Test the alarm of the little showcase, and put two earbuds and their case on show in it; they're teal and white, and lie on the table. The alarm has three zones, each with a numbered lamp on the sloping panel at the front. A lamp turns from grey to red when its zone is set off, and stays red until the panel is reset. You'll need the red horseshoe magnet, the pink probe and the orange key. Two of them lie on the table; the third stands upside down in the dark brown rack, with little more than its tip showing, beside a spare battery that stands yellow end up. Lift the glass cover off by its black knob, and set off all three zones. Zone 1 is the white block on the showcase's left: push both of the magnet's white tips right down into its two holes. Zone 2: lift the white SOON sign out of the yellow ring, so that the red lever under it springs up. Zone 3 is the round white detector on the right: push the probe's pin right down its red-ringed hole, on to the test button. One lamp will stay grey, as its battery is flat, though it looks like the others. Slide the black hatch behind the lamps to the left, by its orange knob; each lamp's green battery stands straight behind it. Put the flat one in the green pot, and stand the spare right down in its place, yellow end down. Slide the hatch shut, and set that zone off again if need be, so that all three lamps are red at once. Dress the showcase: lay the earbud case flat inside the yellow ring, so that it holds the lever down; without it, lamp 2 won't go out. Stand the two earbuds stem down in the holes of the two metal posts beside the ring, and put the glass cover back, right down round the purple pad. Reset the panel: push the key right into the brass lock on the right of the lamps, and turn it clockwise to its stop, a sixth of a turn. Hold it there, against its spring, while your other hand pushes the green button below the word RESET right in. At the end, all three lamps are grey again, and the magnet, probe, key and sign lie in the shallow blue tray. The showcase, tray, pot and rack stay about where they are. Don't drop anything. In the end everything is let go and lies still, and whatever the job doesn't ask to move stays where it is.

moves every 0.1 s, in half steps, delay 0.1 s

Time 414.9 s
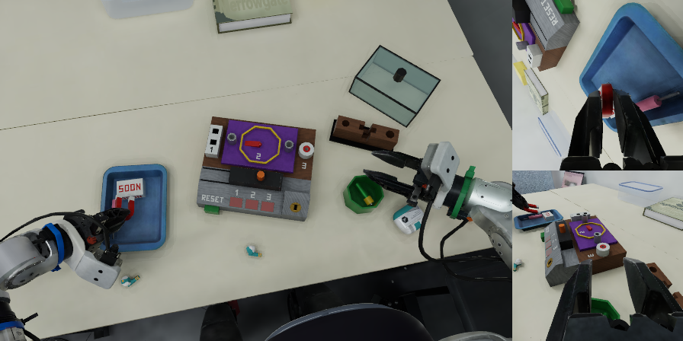C570 R548643307415526545547499588026e598621241 L448661289550571550444571457009e439617231

L495532497
L493526496
L493516494
L495512495
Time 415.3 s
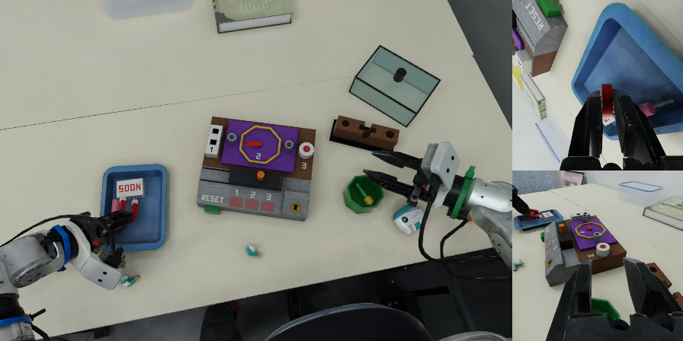C570 R548643307415526545547499588026e598621241 L448665289550571549442570457009e439619233

L496506497
L497506495
L497504495
L497504495
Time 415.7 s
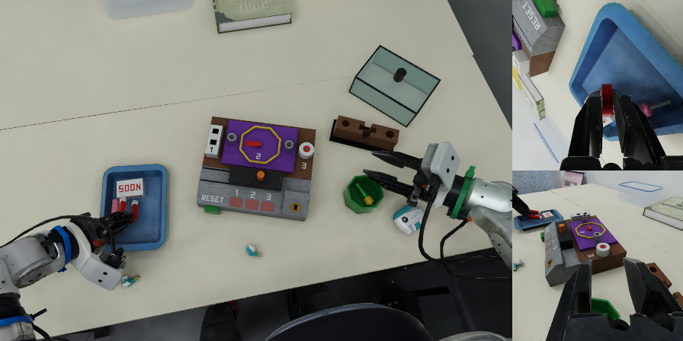C570 R548643307415526545547499588026e598621241 L448666289550572549442570457009e440619233

hold
hold
hold
hold
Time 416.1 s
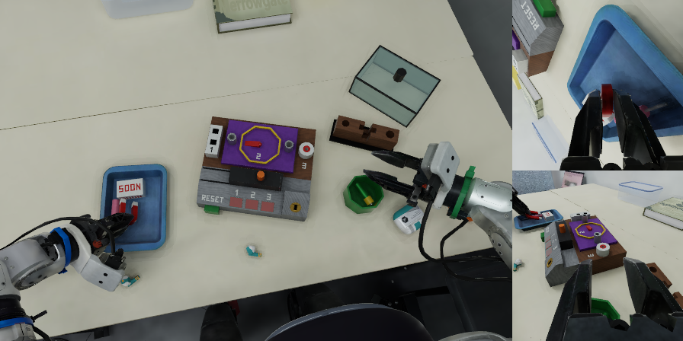C570 R548643307415526545547499588026e598621241 L448666289550571549444570456009e440619232

hold
R500498500500500500540 L498500500500500500514
R500498498500500498540 L498498500500500500509
R500498498500500498532 L498498500500500500506
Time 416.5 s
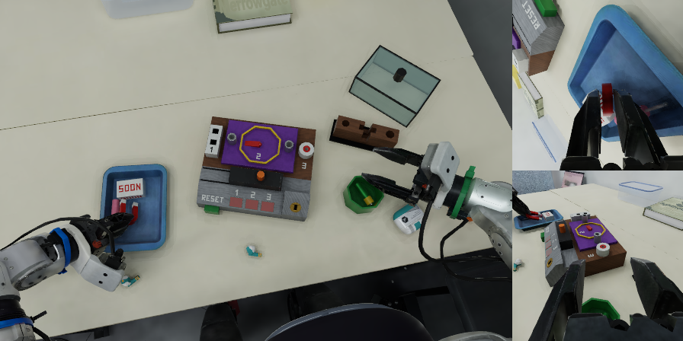C570 R547643307415526545547499588049e599621241 L448666289550571550444570456014e440619232

R500498498498500498513
R505484495491500492500 L498490500
R510470490487500485500 L496482499
R523460476480502478500 L496464497
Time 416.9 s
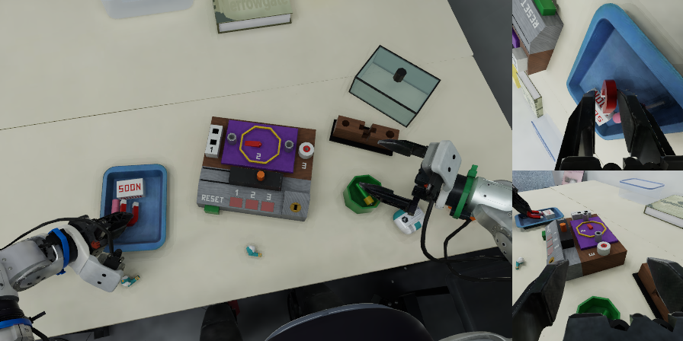C570 R548642306415528545546499589071e599619241 L448666289550571550444570456017e439619232

R534456466479506475500 L500450498
R553464452483514476500 L496444491
R564470446489520475500 L491444486e491460486
R582502437497532477500 L489452485e492460488
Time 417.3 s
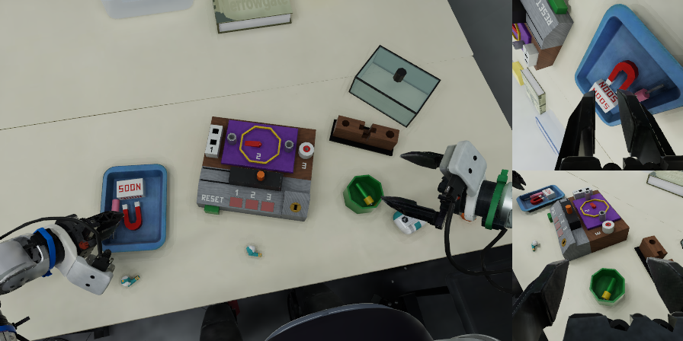C570 R556638298424550542552506585071e601606233 L445659287549572550444569455017e438615230

R591536433501540476500 L491464484
R585578444507546485500 L502486488
R571602455510546492500 L501492494
R547620471510540500500
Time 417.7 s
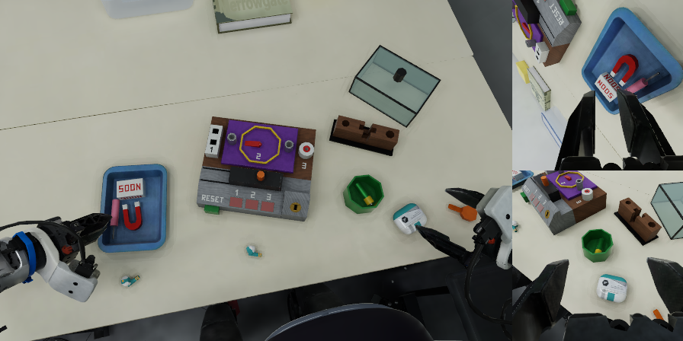C570 R571645287442555560572501569071e597610215 L444653285549571550443570456017e437610229

R533628480507534504500
R515604487504520503500
R505580487498512502500
R500544488496504499500
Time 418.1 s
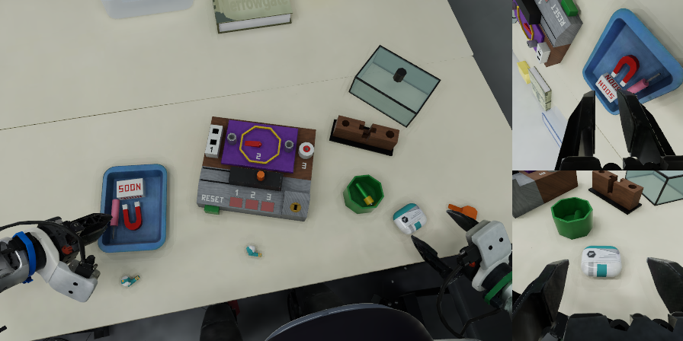C570 R576662286454549574584498554071e590622208 L444653285550571550444570456017e437610229

R498524489 Le498488500
R498512489 Le498488500
R498508489
R500508492 L504504501
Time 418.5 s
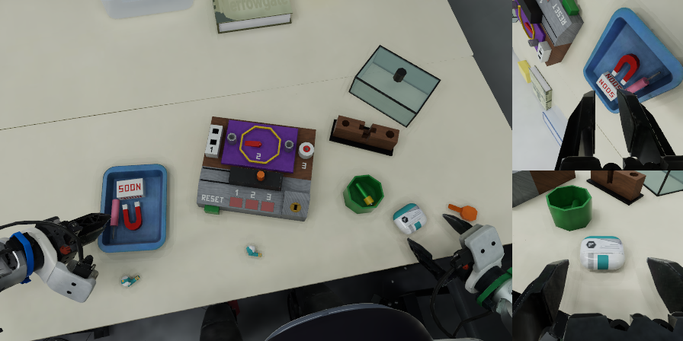C570 R577665286455549574585498553071e589624209 L444652285550571550444570456017e437608229

R500508492
R500508492
R499504494
R501502496
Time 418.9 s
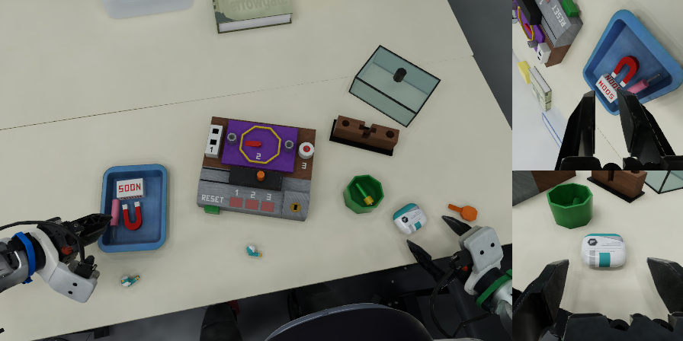C570 R576666285455550574585499553071e589624208 L444653285550571549444570456017e437608229

hold
hold
hold
hold
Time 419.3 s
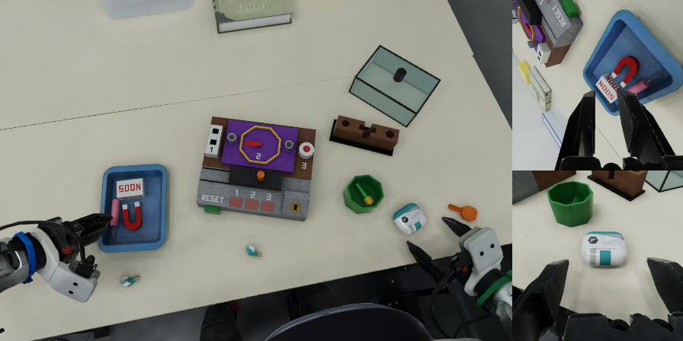C570 R577666284455550574585499553071e589625209 L444653285550571549444570456017e437608229

R485512521
R471526543
R471528541
R483526523
R492516511
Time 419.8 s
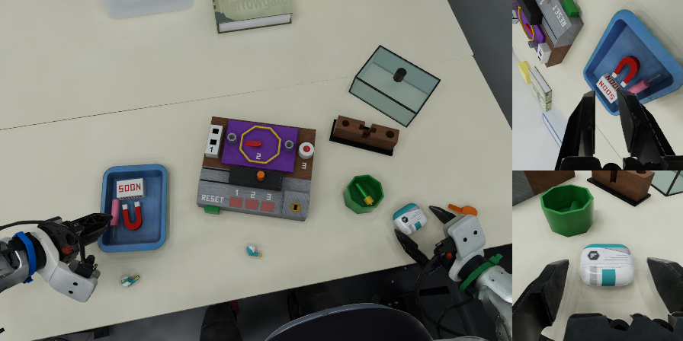C570 R573669290455549574585499553071e589628212 L444653285550571549444570456017e437608229

R494510509
R495504505
R497502505
R497500504
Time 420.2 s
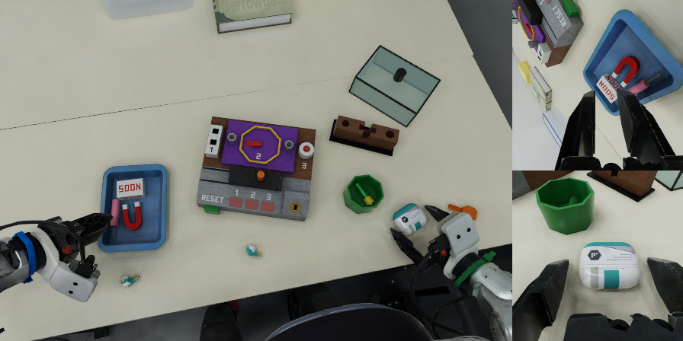C570 R572671291455550574585499552071e589629214 L444653285550571549444570456017e437608229

R497498504
R499498504
R499498504
R497498504
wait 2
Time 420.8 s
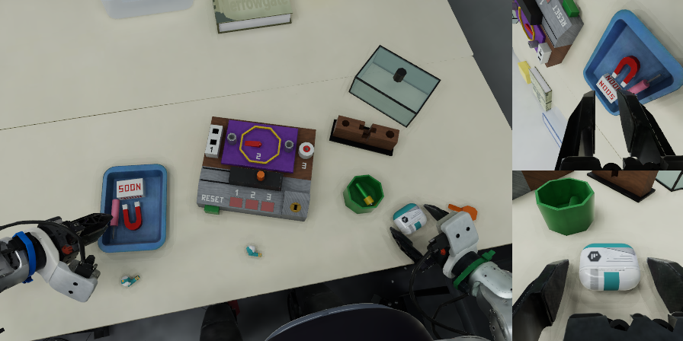C570 R572671291455550574585499553071e589630214 L444653285550571549444570456017e437608229

hold
hold
R500498500500500500460
R500500500500500500460
R500500500500500500460
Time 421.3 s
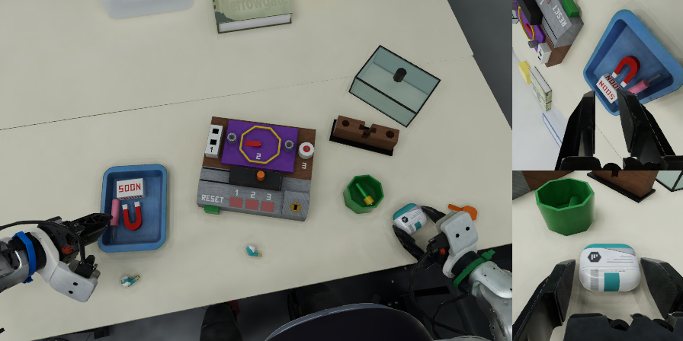C570 R572671292455550574585499553056e589630214 L444653285550571549444570456017e437608229

R500500500500500500460
R500500500500500500460
R500500500500500500460
R500490500
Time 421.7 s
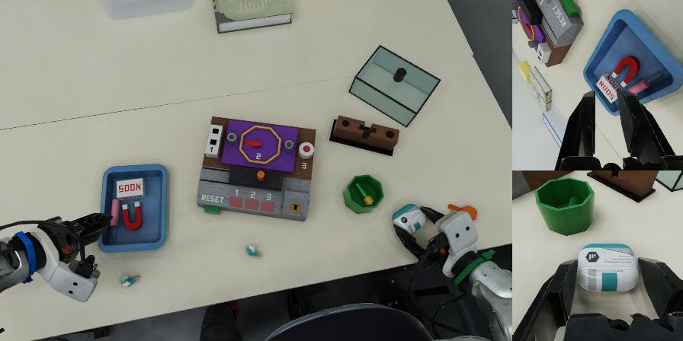C570 R572671292455550574585499553054e590629214 L444653285550571549444570456017e437608229

R500480500
R496458509500496502490
R494442517501494506490
R473418539500484512490
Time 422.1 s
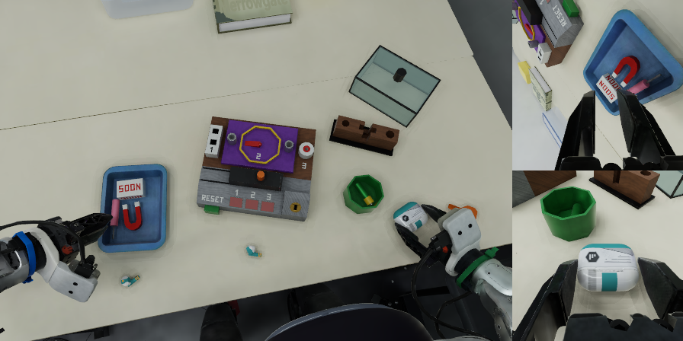C570 R571667292454551573584499554054e591627215 L444653285550571549444570456017e437608229

R454402554500476518490
R427402565500468520490
R413412566500466520490
R403436562499464516490
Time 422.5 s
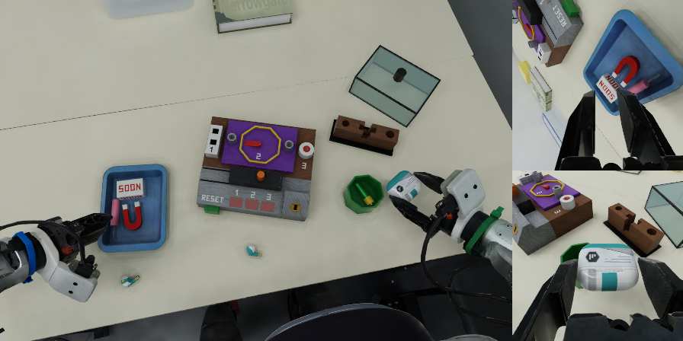C570 R562651302438545565574504567054e597624227 L444653285550571549444570456017e437608229

R401458555496464511490
R402480549494466507490
R400492547495466503490
R397506544496466499490
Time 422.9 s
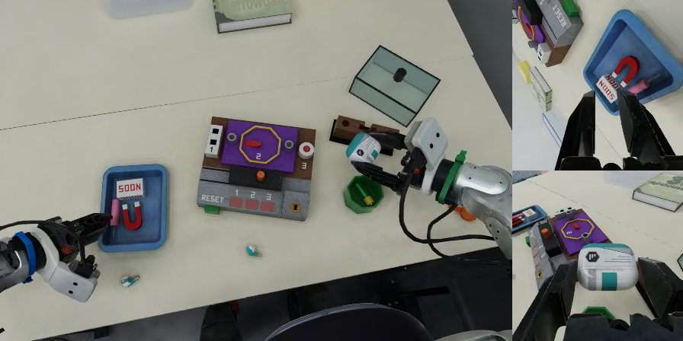C570 R542641313422539549555507583054e595624248 L444653285550571549444570456017e437608229

R393516543499464494490
R388532536500462488490
R384540535501460484490
R393552525502464480490
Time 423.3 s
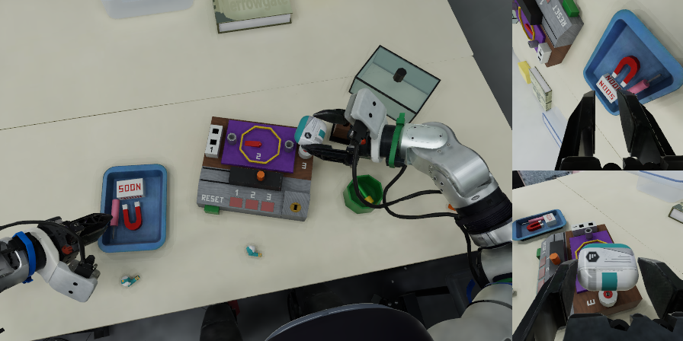C570 R521642320413540529534505594054e584626266 L444653285550571549444570456017e437608229

R403558517503466478490
R435552507504476480490
R456536503505484487490
R481512504504494493490
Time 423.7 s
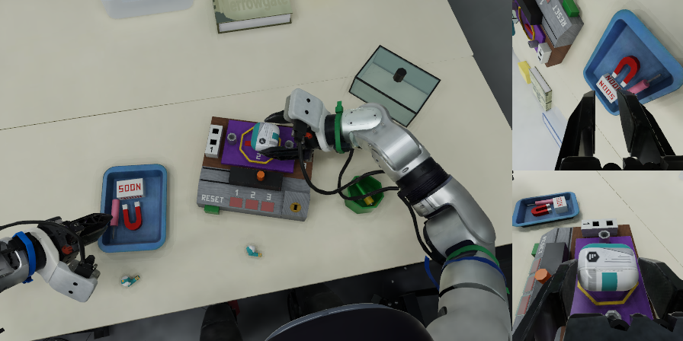C570 R506652322414549513516503599054e570627276 L444653285550571549444570456017e437608229

R487492505
R492482509
R492482509
R492480509505498503490
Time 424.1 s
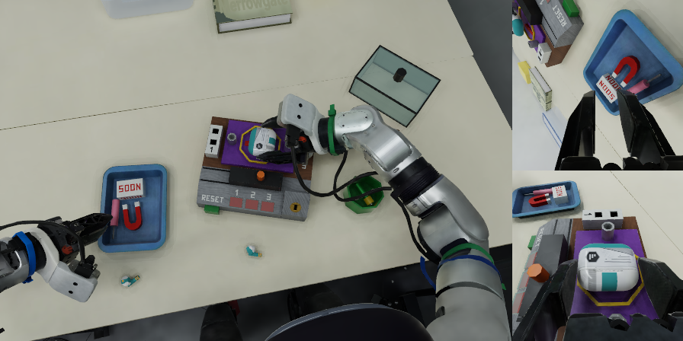C570 R505655321415552511515503599054e569627277 L444653285550571549444570456017e437608229

R492480509505498503490
R493484507
R495490505
R498494502
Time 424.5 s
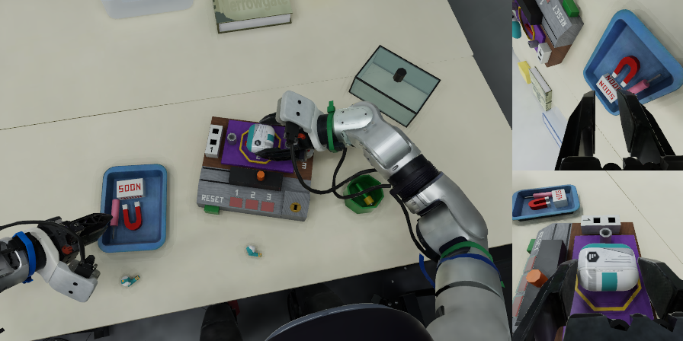C570 R504653322415551512514501599054e568627277 L444653285550571549444570456017e437608229

hold
hold
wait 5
R502516502502500498490
R503532505503502495490
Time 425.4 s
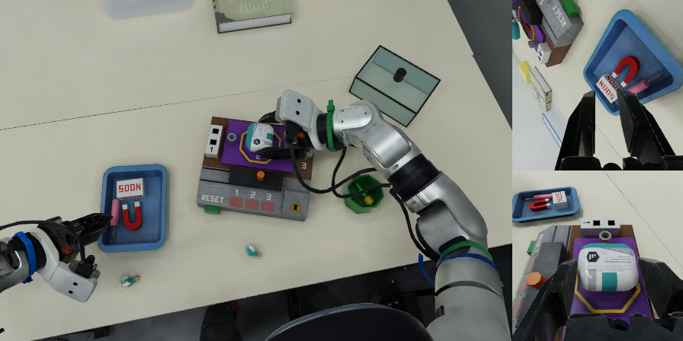C570 R504652323414550512514500599054e568627277 L444653285550571549444570456017e437608229

R504538503
R504536499
R502524498
R502518498
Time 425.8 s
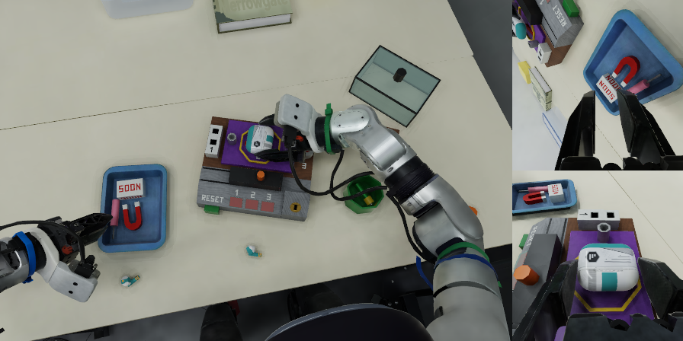C570 R504656323415551513514498599054e567628277 L444653285550571549444570456017e437608229

R503514496
R501512496
R501512496
R501512496
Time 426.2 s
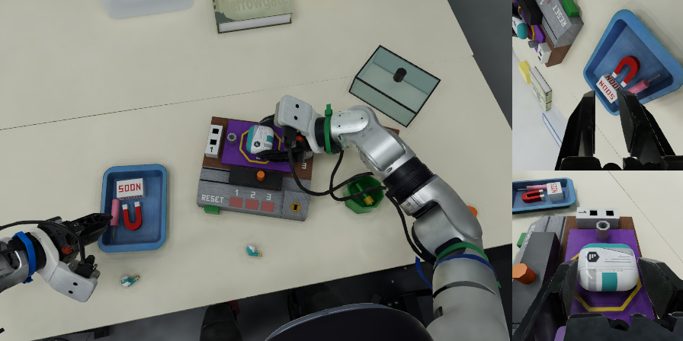C570 R504657323415552513514498599054e567628277 L444653285550571549444570456017e437608229

R500508498
R500504498
R500504498
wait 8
R502502498500500500514 L500502500500500500518
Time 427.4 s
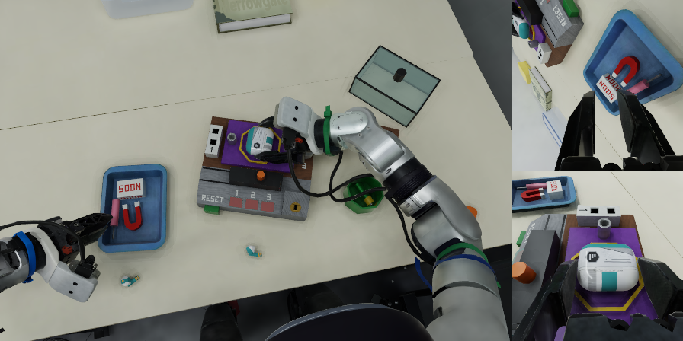C570 R504657323415552513514498599054e567628277 L444653285550571549444570456017e437608229

R502502498500500500509 L500502500502498500518
R502500498500500500507 L498502502502498500510
R499490504
R505484503 L496500509503490496500
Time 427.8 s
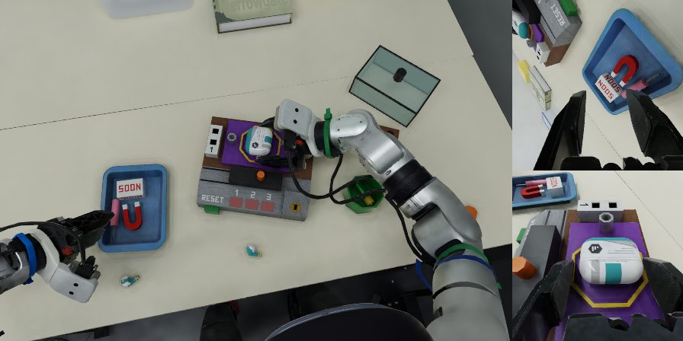C570 R504659322416553513515499599062e567629276 L444653285550571550444570456034e437608228

R512478502 L493502513505482495500
R520464500 L484502519511458484500
R526458495499500506500 L476500526515440477500
R545448489496506520500 L471498521516428462500
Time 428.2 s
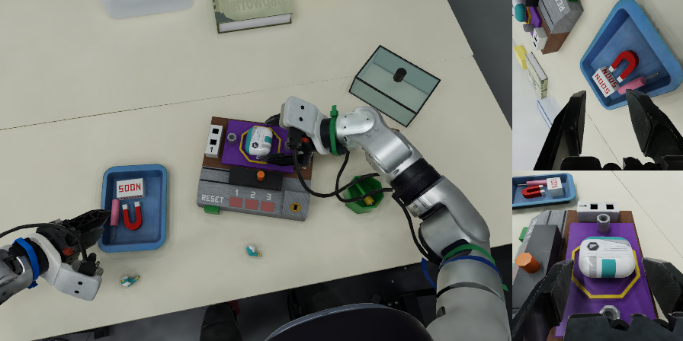C570 R507656323416553514515498599062e570628275 L442655285544568559455573449034e437609224

R559444484493512533500 L470496514514426452500
R581442474497522542500 L469500490504432440500
R593438466503530546500 L472504476496440432500
R602442462511532537500 L478508459484456429500
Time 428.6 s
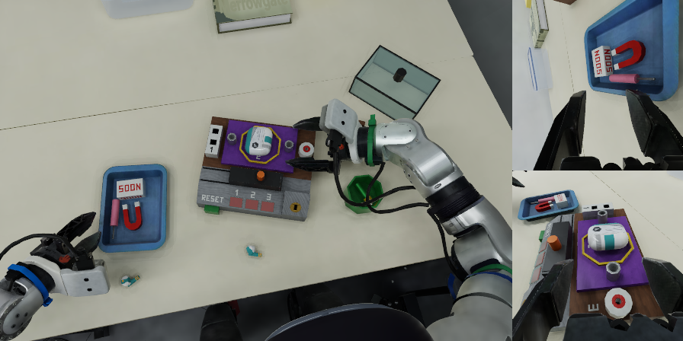C570 R518652319412544517522506597062e580629269 L438657285533557575494581442034e437608216

R600442461519532528500 L483516445474468429500
R597446465523526515500 L494520440467480432500
R594450469525522507500 L498522438462486439500
R569454482522514503500 L505524436455494444500
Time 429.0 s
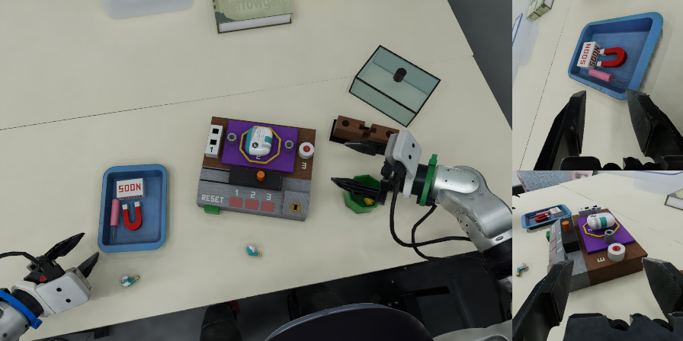C570 R539648309412530537541507591062e594627248 L436660276541553574542561433034e437611214

R549462490518510500500 L510528431448498446500
R523472497512504500500 L517532430442504453500
R512484500506502501500 L522532431439506459500
R505490503 L522528443451508469500
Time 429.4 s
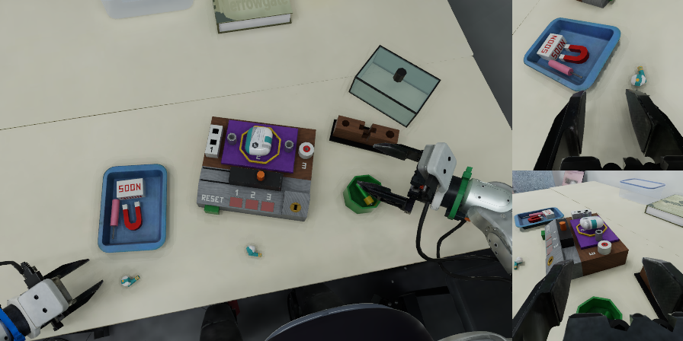C570 R547644307415527545546499589062e597624241 L438663265558558556554524419034e438614214

R504494501 L520522455461506480500
R506496501 L512514474480504490500
R505496503 L504510482489502496500
R506498501 L500506492
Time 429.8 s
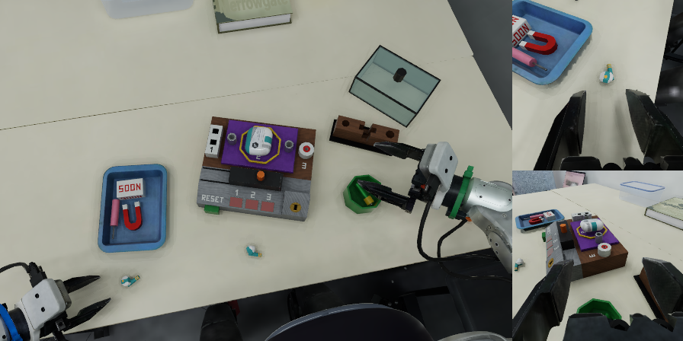C570 R547643307414526545546499589062e597624241 L441665260567560543552503415034e438614214

R504500501 L499506494
L499506494
L499506494
L499506494
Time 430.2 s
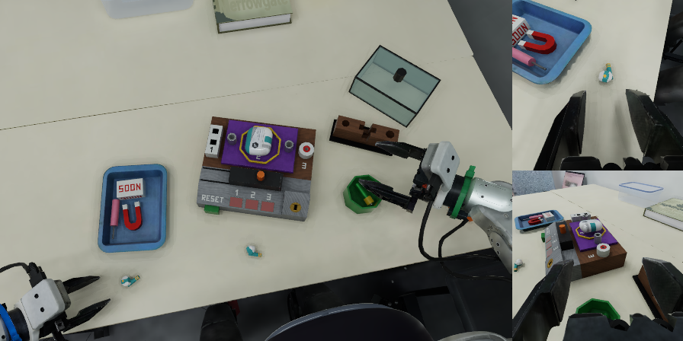C570 R547643307415526545546499589062e598624241 L441665259567561542552502415034e438614215

L501504496
L501502496
L501502496
hold
